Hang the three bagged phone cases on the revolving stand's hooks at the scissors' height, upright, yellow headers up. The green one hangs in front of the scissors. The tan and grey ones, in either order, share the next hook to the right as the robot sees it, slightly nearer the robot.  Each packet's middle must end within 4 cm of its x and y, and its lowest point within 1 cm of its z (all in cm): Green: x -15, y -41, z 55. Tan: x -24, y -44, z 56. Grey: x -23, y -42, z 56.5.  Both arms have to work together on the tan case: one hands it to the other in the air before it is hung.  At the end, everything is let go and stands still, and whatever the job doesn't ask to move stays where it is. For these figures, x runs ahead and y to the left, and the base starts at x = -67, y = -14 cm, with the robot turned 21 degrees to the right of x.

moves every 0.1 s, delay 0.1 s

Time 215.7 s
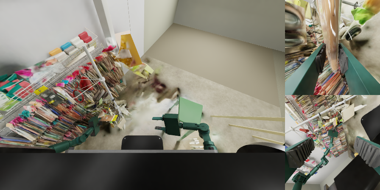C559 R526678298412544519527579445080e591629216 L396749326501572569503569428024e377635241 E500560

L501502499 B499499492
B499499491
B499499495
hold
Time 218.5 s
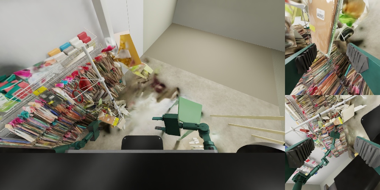C559 R526678298412544519527579445080e591629216 L397753316503574567501567426060e377635240 E500560

L506505507501506500510
L512510512501511501510
L508506511501508501500
L507505509500506501509
L506507509500506501509
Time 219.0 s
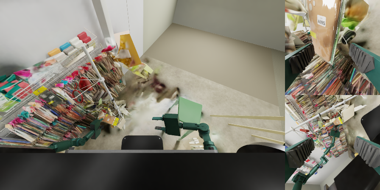C559 R526678298412544519527579445080e591629216 L400755320509573568493569427073e379635247 E500560

L507506509501506500500
L505504506500504500500
L504504505
L501505505
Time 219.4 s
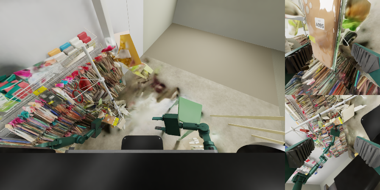C559 R526678298412544519527579445080e591629216 L401758323513573567488568428080e383636254 E500560

L502504505
L502503505
L502503504
L503504504e518504509
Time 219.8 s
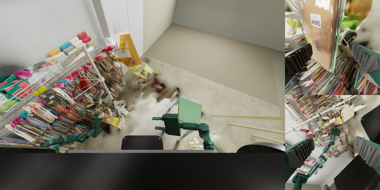C559 R526678298412544519527579445080e591630216 L401760324513573567488568427080e390636258 E500560

L504503504
L501502502
hold
hold
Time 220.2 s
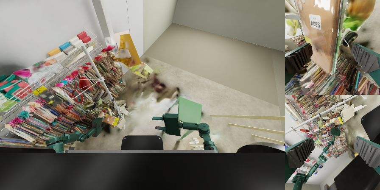C559 R526677298412544519527579445080e591629216 L402760325513573567488568428080e394636260 E500560

hold
L500501500500500500495
L500500500500500500495
L501500500500500500495
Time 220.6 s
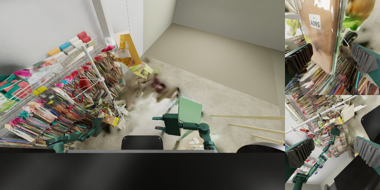C559 R526677298412544519527579445080e591629216 L402760325513573567488568428077e394636260 E500560

L500501500500500500495
L500501500500500500495
L500500500500500500495
L500500501500500500495
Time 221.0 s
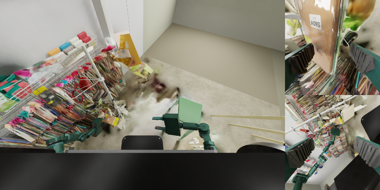C559 R526677298412544519527579445080e591629216 L402760325513573567488568428071e394636260 E500560

L500501500500500500495
L500501500500500500495
L500500500500500500495
L500500500500500500495
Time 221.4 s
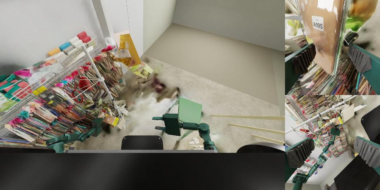C559 R526677298412544519527579445080e591629216 L403759326514573567488569428065e394636260 E500560

L500501500500500500495
L500501500500500500495
L500501500500500500495
L500501500500500500495
